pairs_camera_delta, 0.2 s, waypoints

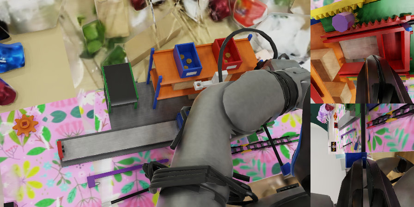R 262 124 665, -91 -6 42, 38 30 87, 4. L 172 2 713, -11 26 96, 0 97 -26, 0. Camera 715, 10 -45 -89

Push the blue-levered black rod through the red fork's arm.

R: position x=-1 y=-5 z=+2 rotation rx=+0.0 ry=+0.0 rz=+0.4 grip=-4 | L: position x=+1 y=+3 z=-1 rotation rx=-0.3 ry=+0.3 rz=+0.1
